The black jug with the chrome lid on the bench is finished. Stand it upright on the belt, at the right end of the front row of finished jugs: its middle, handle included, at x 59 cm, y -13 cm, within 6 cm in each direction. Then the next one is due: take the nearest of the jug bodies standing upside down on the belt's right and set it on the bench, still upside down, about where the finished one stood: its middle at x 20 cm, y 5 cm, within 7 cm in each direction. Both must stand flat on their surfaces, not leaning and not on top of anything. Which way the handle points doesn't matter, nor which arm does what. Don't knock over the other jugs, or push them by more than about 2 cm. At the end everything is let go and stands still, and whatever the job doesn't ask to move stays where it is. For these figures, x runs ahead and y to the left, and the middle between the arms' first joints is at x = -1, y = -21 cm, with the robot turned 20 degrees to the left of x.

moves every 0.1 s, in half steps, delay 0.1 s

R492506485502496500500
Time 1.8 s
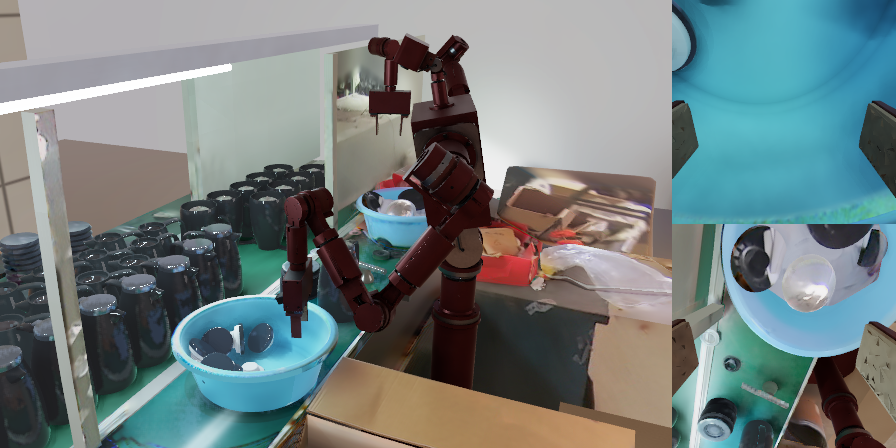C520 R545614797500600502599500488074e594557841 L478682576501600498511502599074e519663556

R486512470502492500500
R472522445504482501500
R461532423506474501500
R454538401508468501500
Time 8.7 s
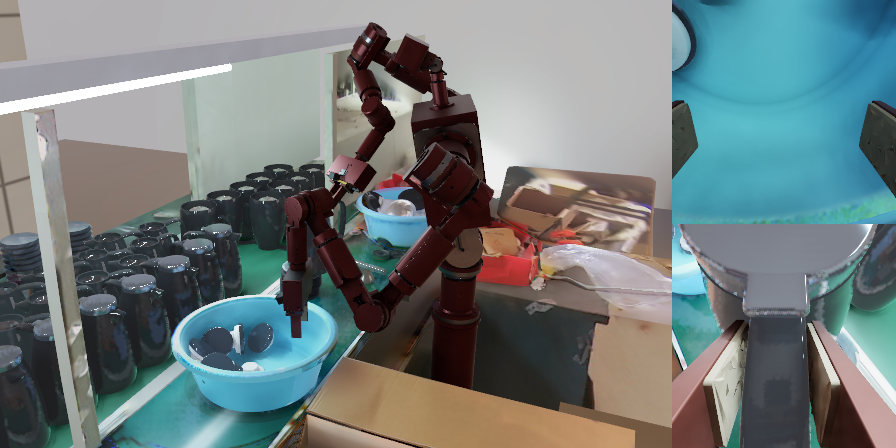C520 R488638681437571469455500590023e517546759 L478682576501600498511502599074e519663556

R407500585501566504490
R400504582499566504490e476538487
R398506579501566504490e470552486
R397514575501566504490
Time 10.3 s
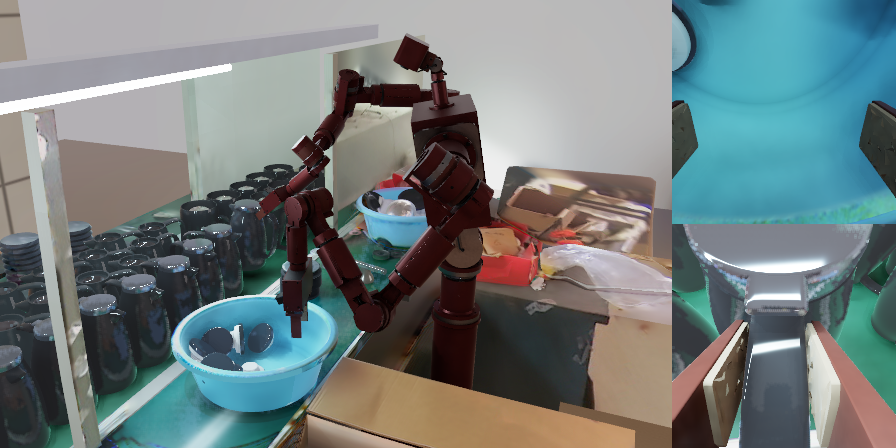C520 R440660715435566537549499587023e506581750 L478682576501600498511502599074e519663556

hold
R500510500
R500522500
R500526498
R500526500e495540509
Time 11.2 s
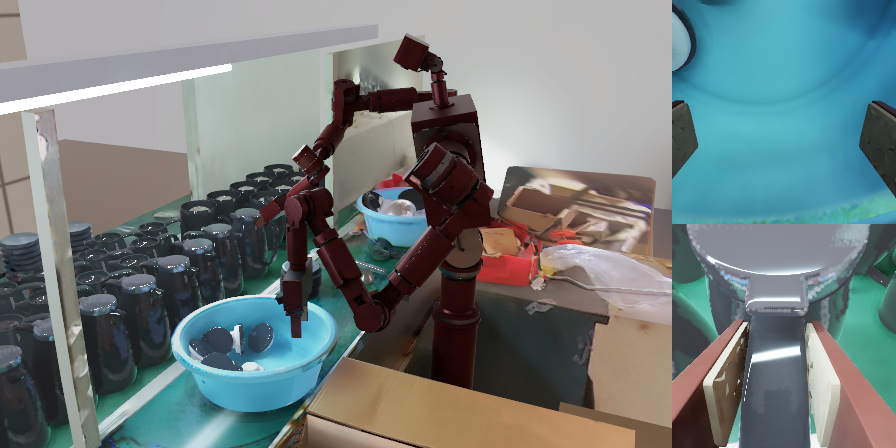C520 R440667716435566537549499587023e505589751 L478682576501600498511502599074e519663556

hold
hold
R500500500500500500514
R500500500500500500512
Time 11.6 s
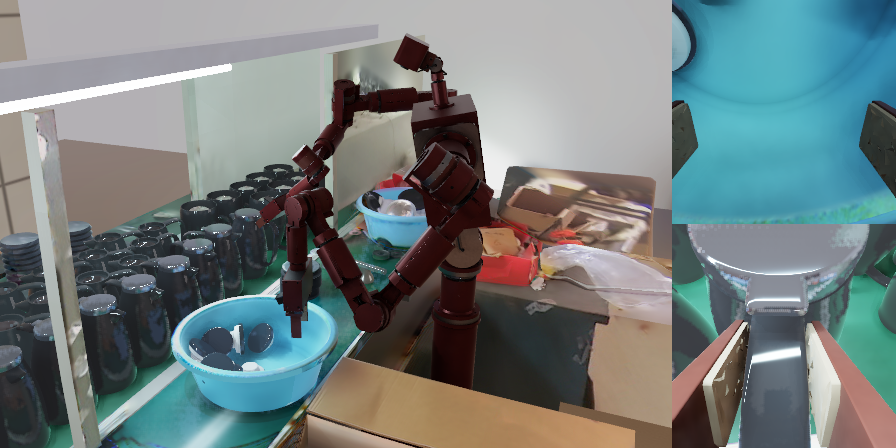C520 R439666716434565537549499587030e505589751 L478682576501600498511502599074e519663556

hold
hold
hold
hold
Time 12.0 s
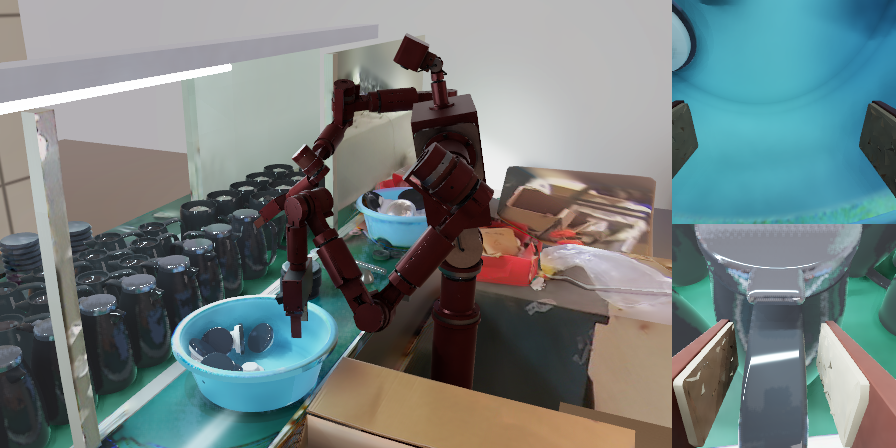C520 R439666716434565538549499587036e505588751 L478682576501600498511502599074e519663556

hold
R504486497
R507472495
R515452492
R519436489e501474510
R515446492e499486510
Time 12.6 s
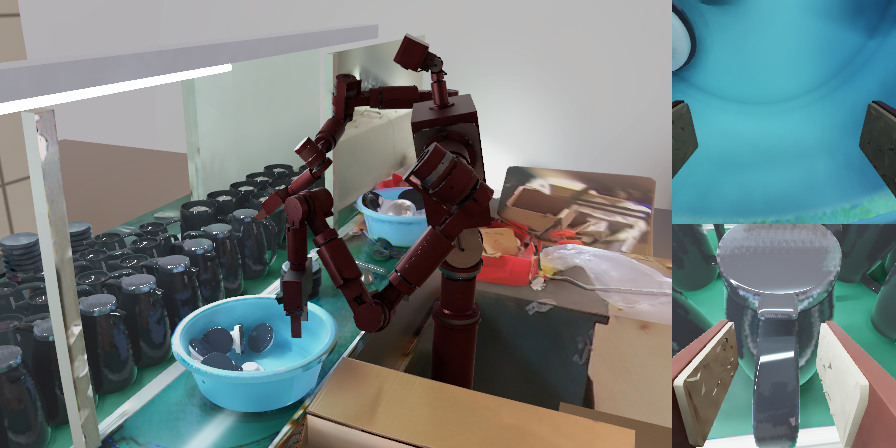C520 R442656714434565538549499587036e505584751 L478682576501600498511502599074e519663556

R509462495
R504482497
R500496500
hold
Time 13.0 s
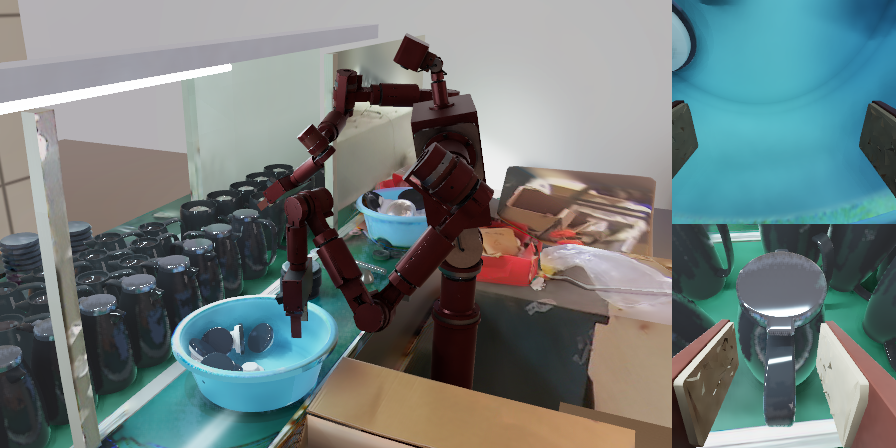C520 R443651713434565538549500587035e505582753 L478682576501600498511502599074e519663556

hold
R502502502e499506508
R508508511497498492500e494520529
R511514525494496487500e492536558
R508512541492496487500e493552580
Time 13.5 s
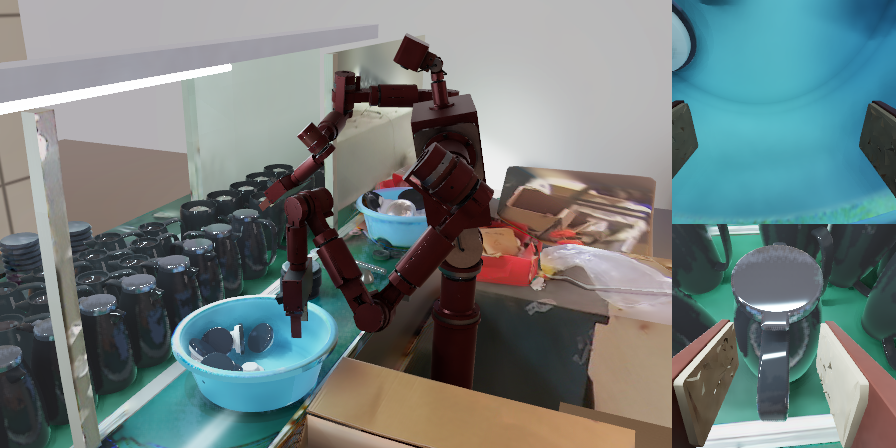C520 R444652716436569535547499588035e504585757 L478682576501600498511502599074e519663556

R502504560490498487500e499566595
R495492583489502491500e506572606
R500500500500500500500
R500500500500500500500
